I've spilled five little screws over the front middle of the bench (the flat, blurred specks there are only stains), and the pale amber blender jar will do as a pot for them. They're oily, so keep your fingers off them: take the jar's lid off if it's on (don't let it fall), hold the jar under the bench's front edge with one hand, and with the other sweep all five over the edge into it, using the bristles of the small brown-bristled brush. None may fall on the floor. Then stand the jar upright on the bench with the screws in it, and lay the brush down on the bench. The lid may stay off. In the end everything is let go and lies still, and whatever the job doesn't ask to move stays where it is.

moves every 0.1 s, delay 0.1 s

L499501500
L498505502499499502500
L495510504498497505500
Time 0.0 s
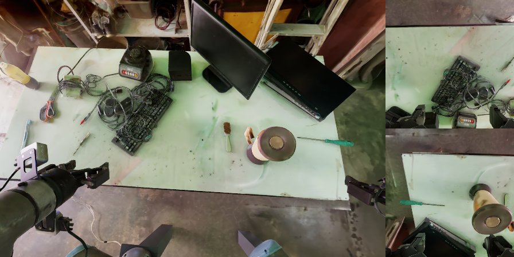C572 R603638254503588548400500506087 L421638266503588547400499508087

L491517506496495509500
L488524509494494512500
L485529511494492516500
L481533514493492521500
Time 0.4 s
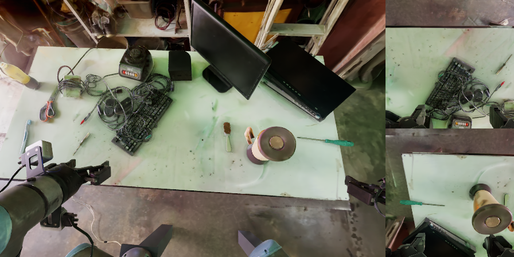C572 R603638254503588548400500506087 L419642268494590544400491504087

L479534516494491525500
L477533519495491529500
L478530522497492533500
L479524526499493537500
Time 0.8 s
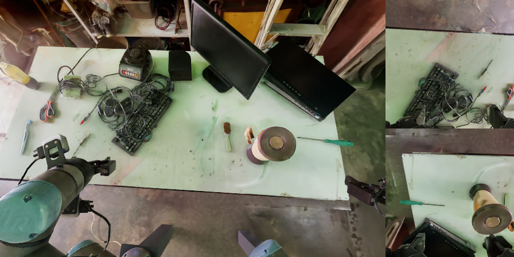C572 R603638254503588548400500506087 L413650272472588538404470498087

L484517531502496540500
L490509536506499543500
L500500542509503545500
L513492548513508546500
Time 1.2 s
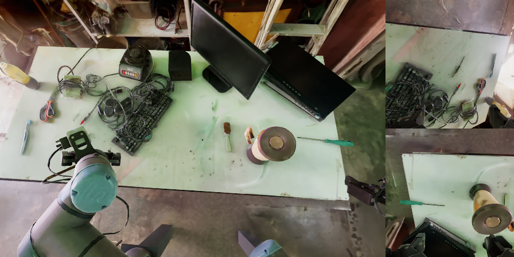C572 R603638254503588548400500506087 L409654279443573538420440493087

L529485553517514546500
L548480557520520545500
L568477559522526543500
L590477559523532541500
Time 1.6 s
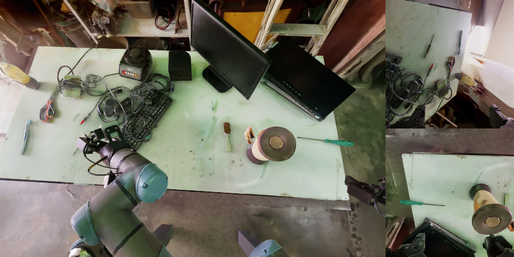C572 R603638254503588548400500506087 L416650292426540554447416491087

L611480555523538539500
L631486548523543535500
L607492534517535526500
L619500525515538523500
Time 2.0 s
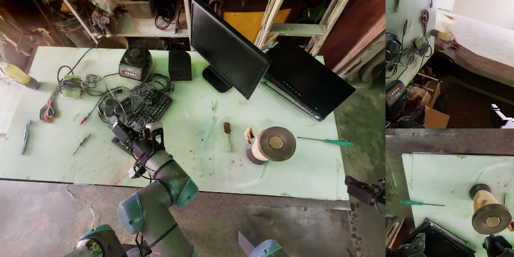C572 R603638254503588548400500506087 L442645305440505580473405485087

L631509515513541521500
L606510509509533516500
L621518500508538516500
L631528489507542515500
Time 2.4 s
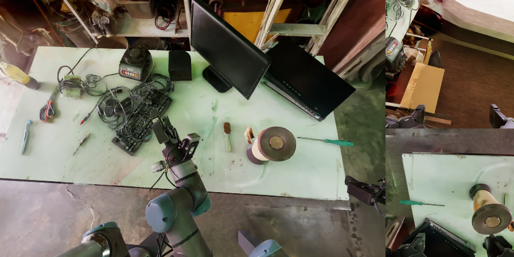C572 R603638254503588548400500506087 L469647309466489593483403482087

L606524488505534512500
L617534478503538512500
L622542467501541512500
L597536470500533509500
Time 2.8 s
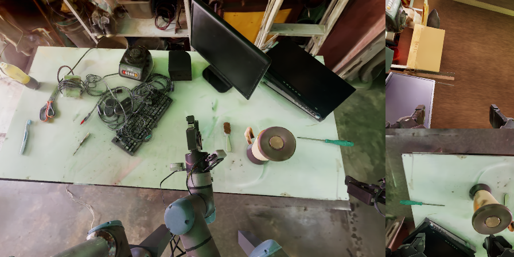C572 R603638254503588548400500506087 L498653305499482598488402482087

L602544460498536509500
L602551451497537509500
L604558441495539510500
L581547451495530508500
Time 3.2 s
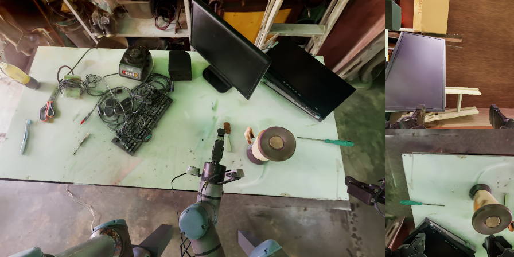C572 R603638254503588548400500506087 L523664295530485594491401487087

L574549447494530508500
L566549446493528508500
L561549445493527508500
L554547447493524507500
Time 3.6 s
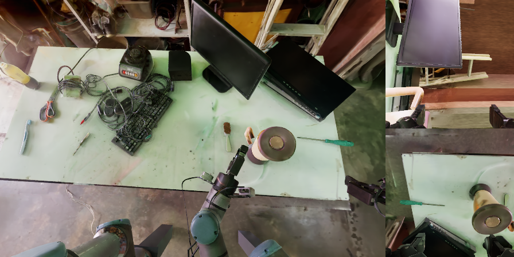C572 R603638254503588548400500506087 L541675283553492584495400494087

L543540453494520506500
L530531464495515504500
L519520476496510503500
L511512486498506502500
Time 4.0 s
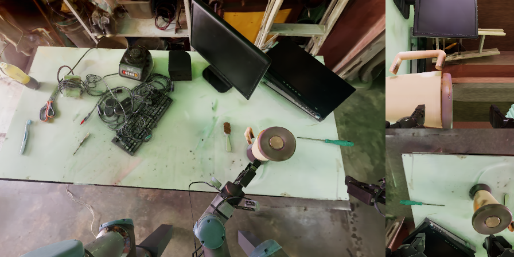C572 R603638254503588548400500506087 L551684272566498575499400499087

L505507493499503501500
L503504497
L501503498
L501502499
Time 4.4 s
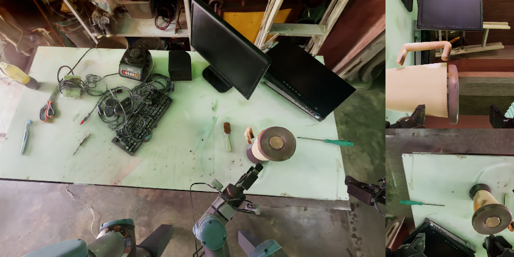C572 R603638254503588548400500506087 L552686271568500573500400500087

hold
hold
hold
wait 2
L503500504500500500460
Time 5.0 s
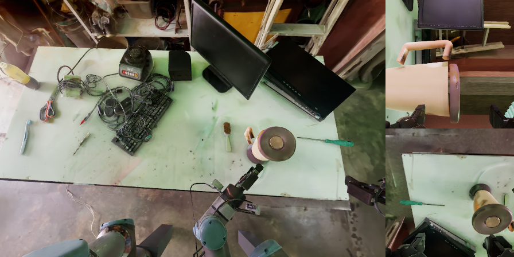C572 R603638254503588548400500506087 L552686270568500573500400500087

L507500509500500500460
L511500513500500500460
L514499517
L515500518500500500462
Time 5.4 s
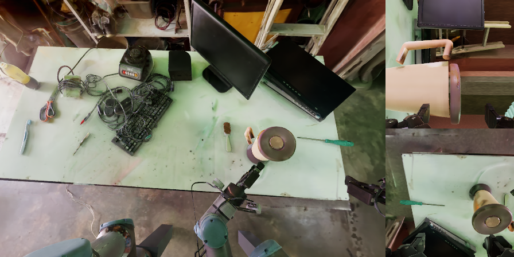C572 R603638254503588548400500506087 L554686272568500573500400500062

L516500518500500500477
L515500517500500500491
L513500516500500500493
L511500513
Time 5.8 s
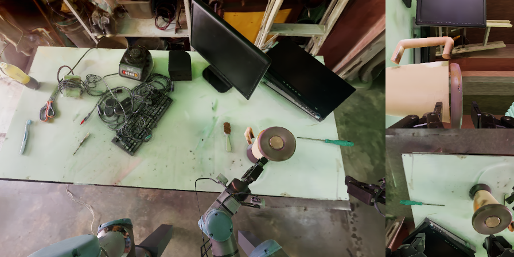C572 R603638254503588548400500506087 L558687276568500573500400500039

L508499511
L506499508
L505499506
L504499505500499500460
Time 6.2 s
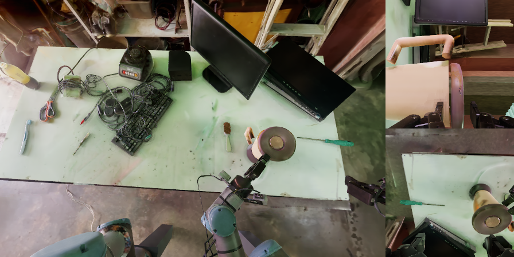C572 R603638254503588548400500506087 L559687278568500573500400500040

L503499504500499500460
L502499503500499500460
L501499503
L500499502500500500470
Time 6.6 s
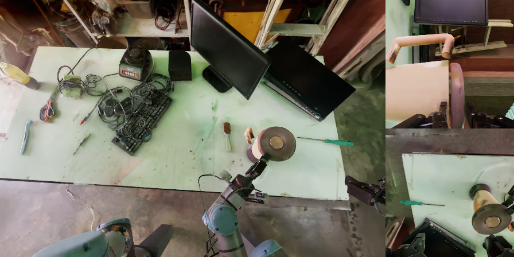C572 R603638254503588548400500506087 L560686279568500573500400500016

L500500501500500500484
L499497501500500500484
L499494501500500500484
L499489500
L499484499
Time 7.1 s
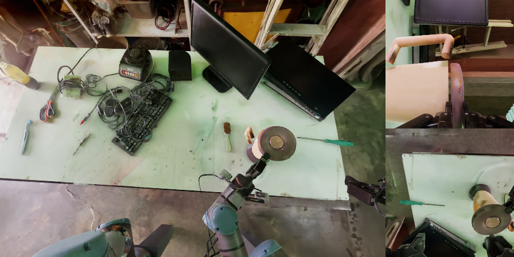C572 R603638254503588548400500506087 L560686279568500573501400500016

L497480496
L496478494
L494479492
L493480490
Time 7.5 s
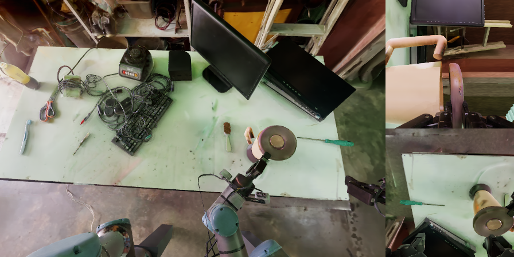C572 R603638254503588548400500506087 L559682279568500573500400500016

L492480490
L491481490
L493486492
L495490494
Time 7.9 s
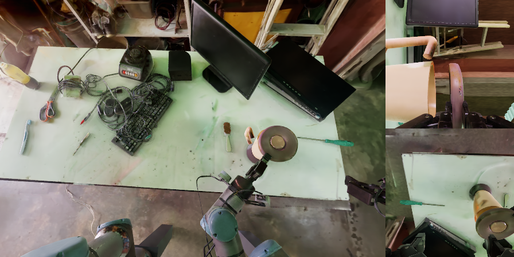C572 R603638254503588548400500506087 L558677277568500573500400500016

L497495496
L498497497
L499499498
L499499498
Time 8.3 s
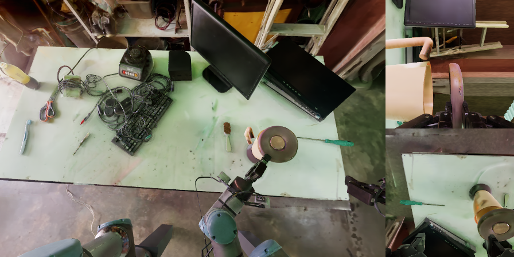C572 R603638254503588548400500506087 L557676276568500573500400500016

hold
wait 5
L497500504500498500490
L486499514502494499490
L469498530504488499490
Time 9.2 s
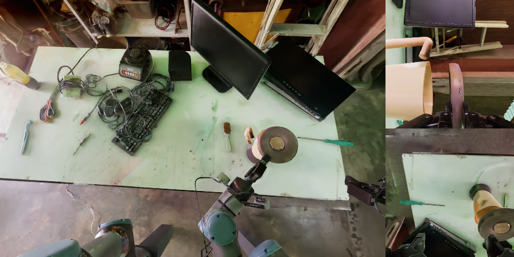C572 R603638254503588548400500506087 L556676276567500574500400500016

L446497548506479498490
L419497565508470498490
L391499576509461497490
L408500561507468498490
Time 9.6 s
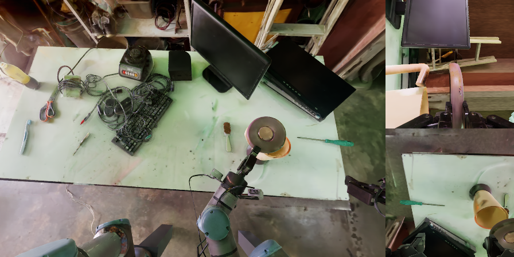C572 R603638254503588548400500506087 L542675288553494585499400494016

L386503562507462498490
L364507559506456498490
L386507546504464498490
L361513542503457498490
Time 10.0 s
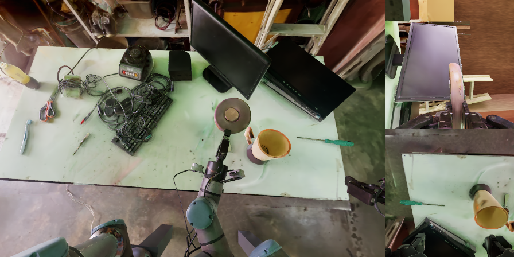C572 R603638254503588548400500506087 L514675304522488597500401488016

L395511527501468498490
L368519522499460497490
L399516514499470498490
L369525507497461496490
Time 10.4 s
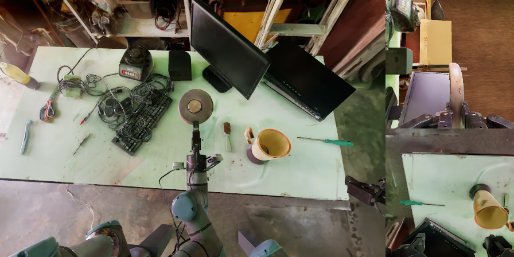C572 R603638254503588548400500506087 L486678311492487599502401487016

L399520502497470497490
L372531492495461495490
L353542478491455492490
L379537479492463493490
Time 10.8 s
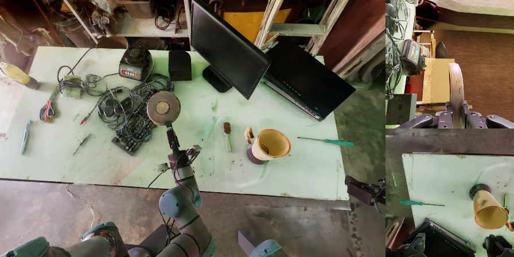C572 R603638254503588548400500506087 L457684311463490592502400490016

L368547465489459491490
L405536471492470493490
L396545458489466490490
L393554446487464487490
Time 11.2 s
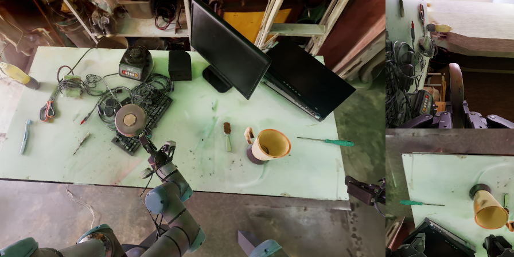C572 R603638254503588548400500506087 L428694304436501577497400498015

L415545454489471489490
L416552446488469486490
L424554442487470484490
L429557438487471483490
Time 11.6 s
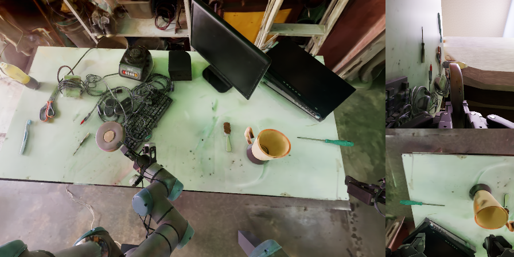C572 R603638254503588548400500506087 L406705292419515556486401505015

L438555440487473483490
L452547448489478485490
L467536460492484488490
L480523474495490492490
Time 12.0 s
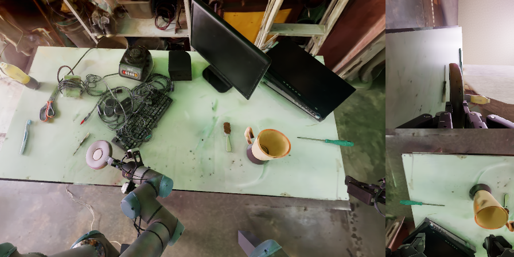C572 R603638254503588548400500506087 L392718278412531535471405511015

L488514485497494495490
L494507492498497498490
L496504496
L498502498
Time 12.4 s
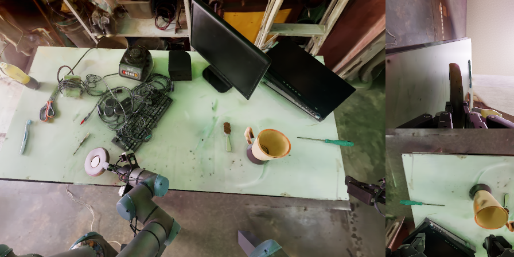C572 R603638254503588548400500506087 L389721275412535530466407511015

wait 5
L500505501
L500511501
L500514501
L500515500
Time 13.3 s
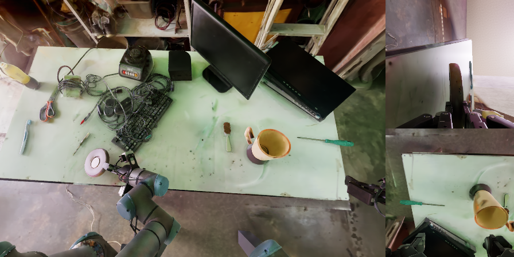C572 R603638254503588548400500506087 L389723275411536530466407512015

L500513500
L500511500
L500508500500500500518
L501506500500500500518
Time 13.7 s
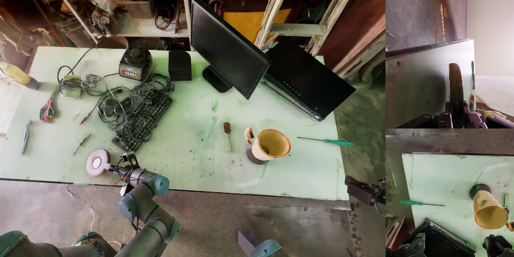C572 R603638254503588548400500506087 L389726275411535530467407512015

L501504500500500500518
L500503500500500500518
L500505500498500492515
L500507500495500484500
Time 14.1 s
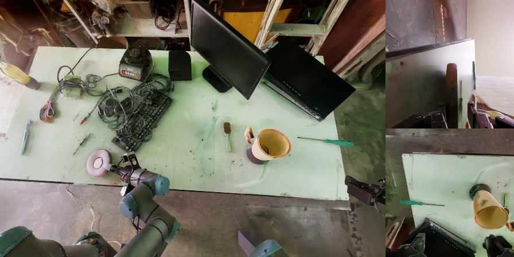C572 R603638254503588548400500506087 L389727275411536530466407512033

L499509500493500477500
L499510501492500473500
L499511501493501477500
L499512502495501482500
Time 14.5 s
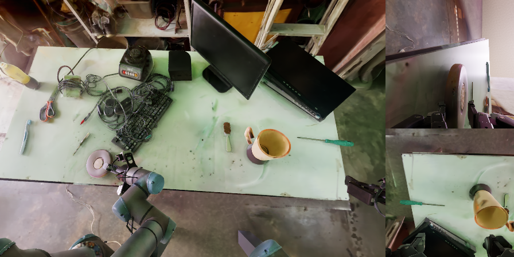C572 R603638254503588548400500506087 L388730274420553526450415517033

L499513502497501488500
L498513502498501492500
L503507500499500495500
L507500498
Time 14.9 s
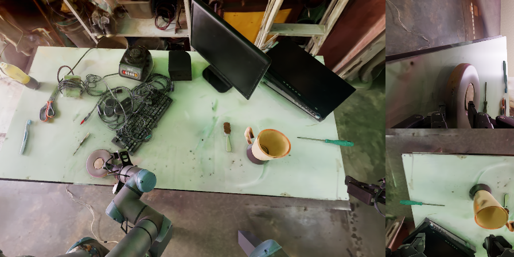C572 R603638254503588548400500506087 L388733275426562525442421520033

L512493496
L515488495
L517485496500500500540
L517484496500501500540
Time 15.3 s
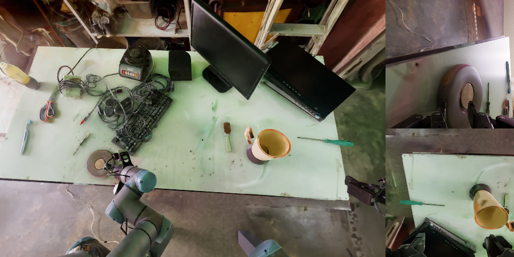C572 R603638254503588548400500506087 L391731274426563525441422520033

L513482497500501500540
L510480498500501500540
L507478499500500500540
L504477500501500500529
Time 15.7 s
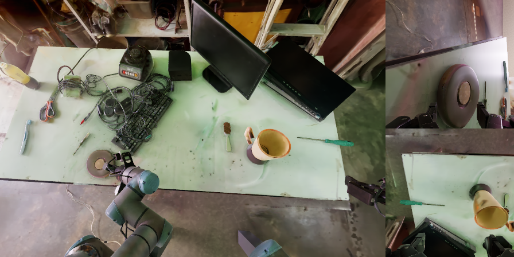C572 R603638254503588548400500506087 L393727273426563525441422521072

L503482500501500500515
L502487500501500499514
L502492501500500499508
L501495501
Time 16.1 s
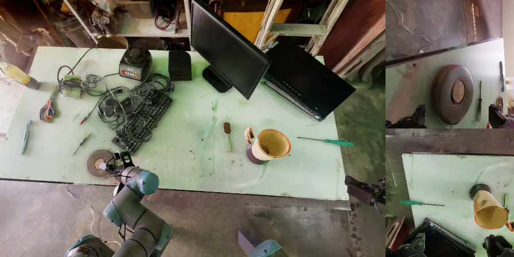C572 R603638254503588548400500506087 L394723272426563525441422520087

L501497501
L501498501
hold
hold
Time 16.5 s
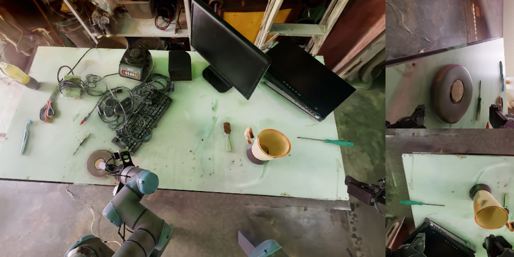C572 R603638254503588548400500506087 L394723273427563525440423521087

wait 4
R500500502
R500501507498500502500
R500503517496499504500
R499506529493499506500
R497512542490498508500
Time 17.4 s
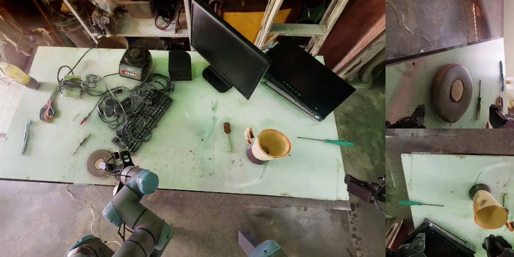C572 R603639257501589546400498506087 L394722273427563525440423521087

R494519556486497510500
R488528570483497510500
R479539582480497510500
R468553593478496509500
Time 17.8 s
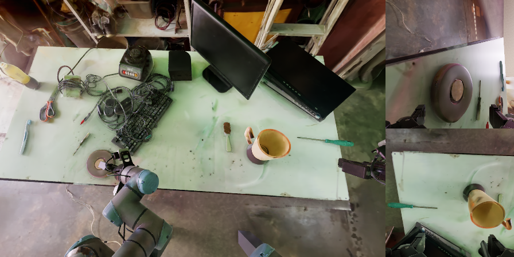C572 R601643271492593535401490504087 L394723273427563525440423521087

R454567600476496507500
R460556579481497505500
R448568581480497503500
R435580580479496500500
